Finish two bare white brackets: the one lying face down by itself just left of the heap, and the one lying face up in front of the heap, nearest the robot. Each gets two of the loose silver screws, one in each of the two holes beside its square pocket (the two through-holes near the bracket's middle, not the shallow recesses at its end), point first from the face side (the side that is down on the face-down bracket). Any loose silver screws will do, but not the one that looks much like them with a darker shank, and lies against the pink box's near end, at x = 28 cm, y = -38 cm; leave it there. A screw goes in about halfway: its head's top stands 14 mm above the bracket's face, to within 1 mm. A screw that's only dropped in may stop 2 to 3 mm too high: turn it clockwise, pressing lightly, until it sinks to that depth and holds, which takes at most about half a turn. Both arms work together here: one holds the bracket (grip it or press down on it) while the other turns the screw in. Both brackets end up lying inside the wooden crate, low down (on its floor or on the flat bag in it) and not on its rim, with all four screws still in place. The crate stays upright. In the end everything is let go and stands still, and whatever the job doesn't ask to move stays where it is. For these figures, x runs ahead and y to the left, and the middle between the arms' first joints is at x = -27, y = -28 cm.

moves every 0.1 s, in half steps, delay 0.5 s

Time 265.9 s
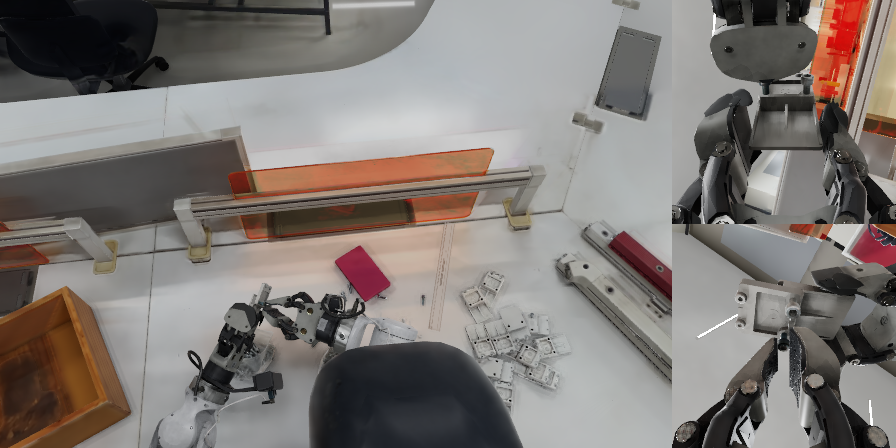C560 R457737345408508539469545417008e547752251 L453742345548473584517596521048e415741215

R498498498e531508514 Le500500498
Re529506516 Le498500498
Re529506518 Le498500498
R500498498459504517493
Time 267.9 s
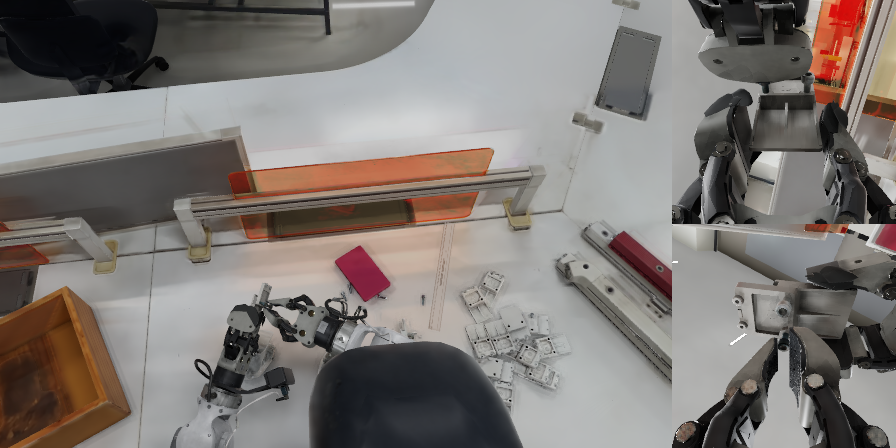C560 R457737345411507545458530414008e555754252 L453742345534474590516596521048e421742210

R498500496 L496502502
R498500496 L496502502
R498500496500498500514 L496502502
R496500496500498500512 L496502502
R498500498500500500509 L496502502
R502500504
R504500504
R504502504
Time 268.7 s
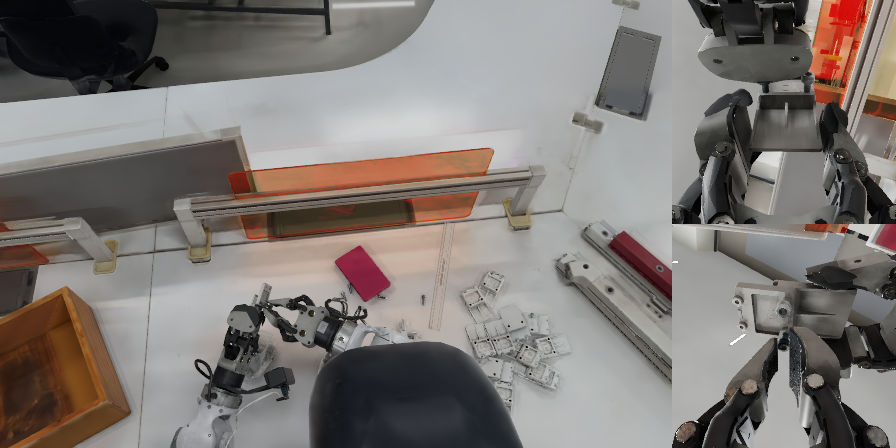C560 R457736344411507545459530414008e555754252 L453742345534474590516596521048e421742210

R512502501
R518502495
R520502495
R518504495
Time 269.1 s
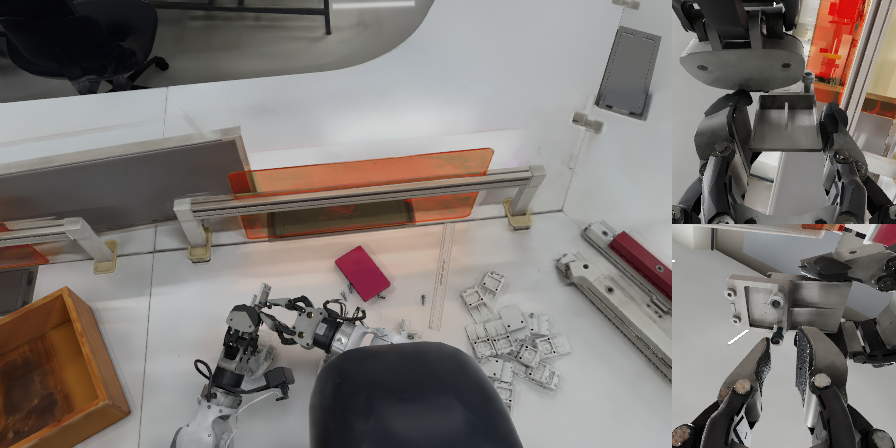C560 R456736343411507544459530414019e555754252 L453742345534475591516596521048e421742210

R516502495
R516504495
R516502495
R514504499
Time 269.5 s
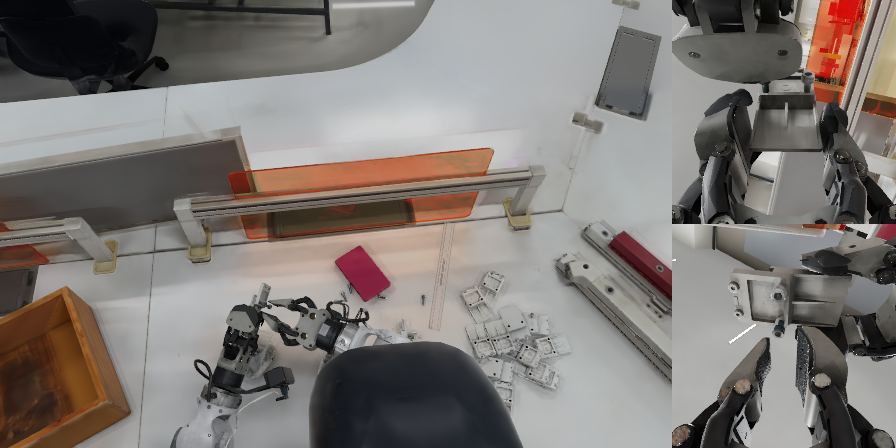C560 R458736343411506545459530414019e556754251 L452742345534475591516596521048e421742210

R508504501e516502505
R506504502e514502507
hold
hold
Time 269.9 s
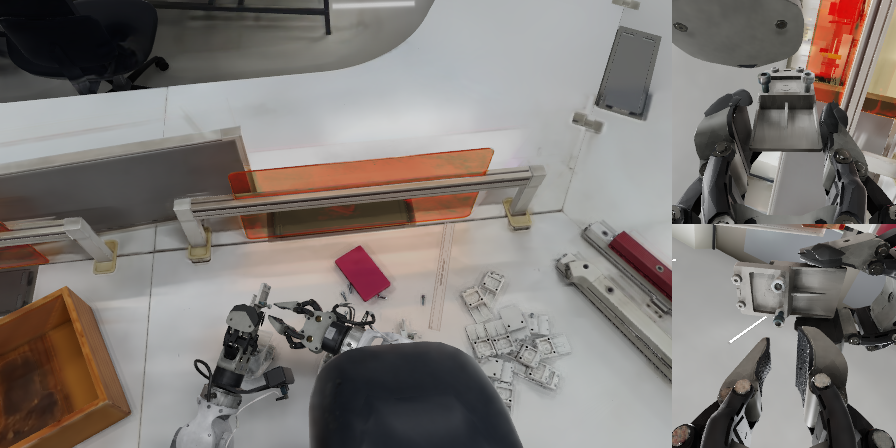C560 R461735341411506545459530414019e558755249 L452742345534475591516596521048e421742210

hold
hold
hold
hold
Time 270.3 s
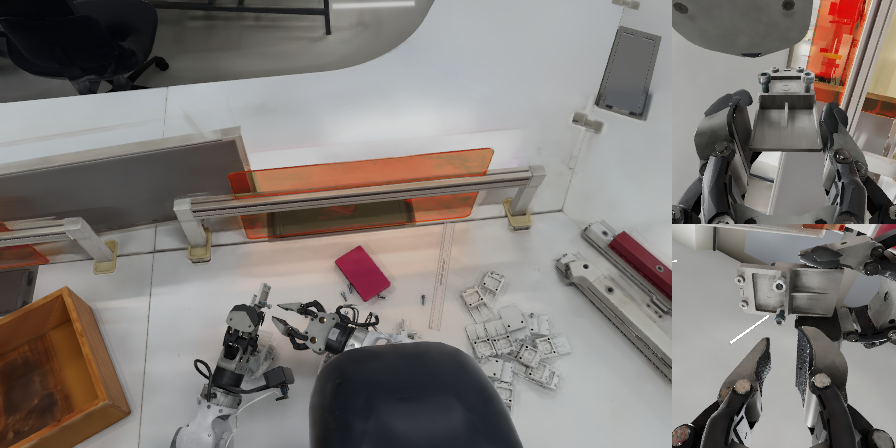C560 R462736341411507545459530414019e560755249 L452742345534475591516596521048e421742210

R510502495503494490538 L468500498497494490490
R521504491505488482538 L438500498491486479490
R526500496507488480526 L434504496491486481490
R534504494509488481508e554498538 L434504494491486481490
R541506491509486479500e569494543 L430506493491484479490
R541512493509488479500 L434504494491484481490
R545512491509488481500 L432504494491484481490
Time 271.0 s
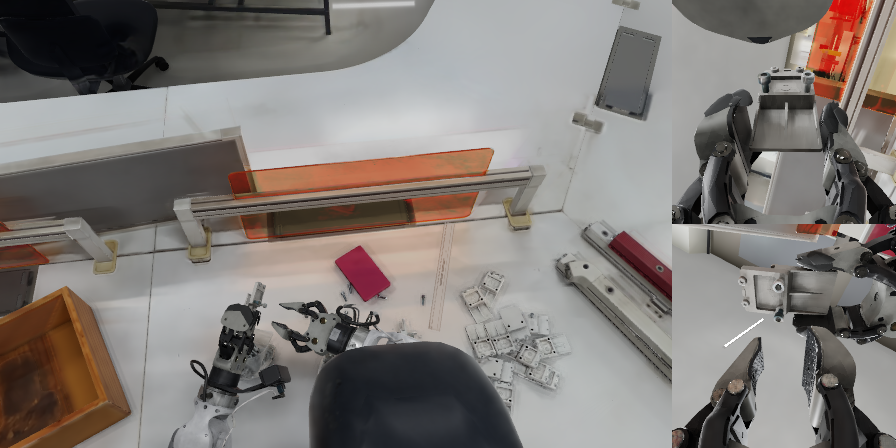C560 R463737340410511542463532413039e562755251 L448742345530474592521596520048e421742209

R555516488507486478500e578482533 L428502493491484479490
R557516492507488478500e588476540 L432504494491484481490
R561520492510488477500 L434502494491484481490
R563524486509486479500 L430502493491484479490e491492489
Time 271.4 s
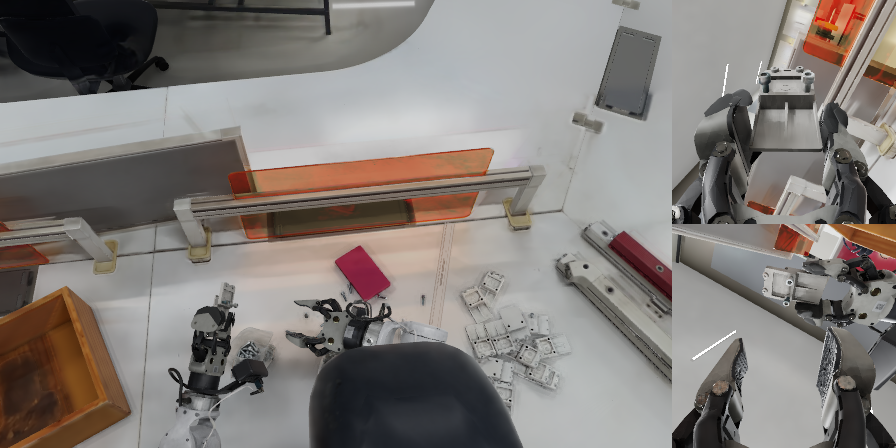C560 R470738338409522534477541412056e572754258 L434742345516477596533593517048e422741206

R565522490509488481500e585462520 L432502494491486481490e491492491
R565522488507490480500e591454522 L438504494491488483490
R569528487507488478500 L436504494493486482490
R567528484507486478500 L434504494491484481490
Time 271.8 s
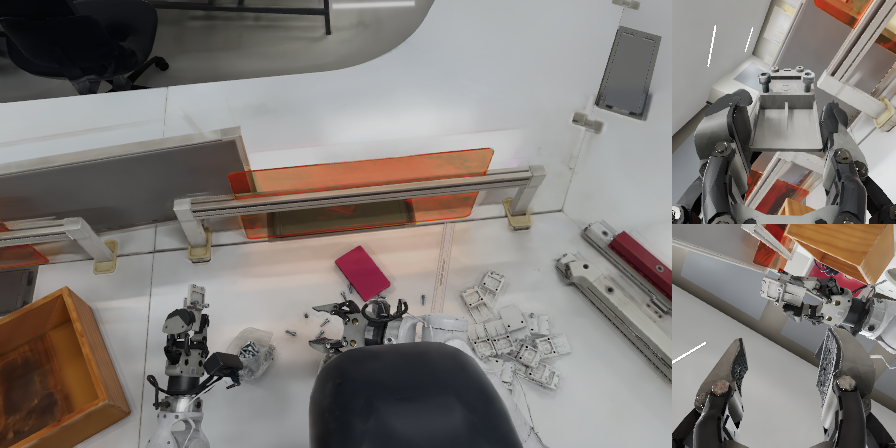C560 R481741335410534527492548413056e585751263 L420742344502481598544588516048e422740203

R544516495505492486500e557456512 L458502497495490488490
R544516495505494488500e563448512 L460500497497490488490
R559524488507490482500 L448504497493488484490
R569530487507488480500 L434502496491486481490
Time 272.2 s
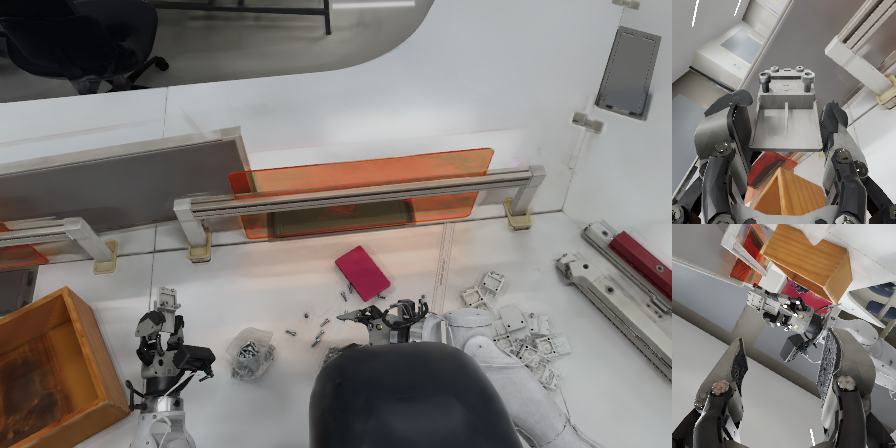C560 R493746332413545521507553415056e601744267 L406743343489487599555582516048e422739202

R543518491503492488500e546452503 L460498497497492490490
R545520493503494488500e548442505 L462498497497490490490
R559526488505490484500 L450506497493488484490
R571532489507490480500 L438502496491486481490
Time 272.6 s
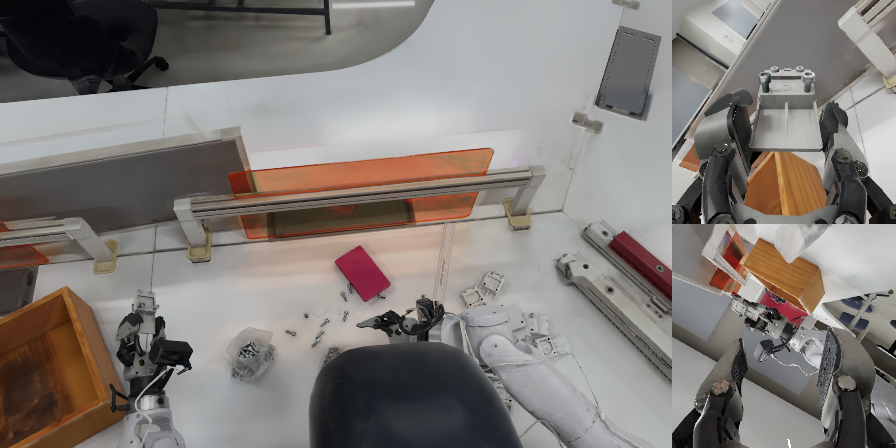C560 R504750330417553517519555419056e613735268 L396744342479494598562576518048e422739202

R545520491503494488500 L460500497495490490490
R543520491503494488500e532446500 L462500497497490490490
R555526488505490486500e536432498 L450506497493488484490
R573534489505488480500 L438506496493486482490
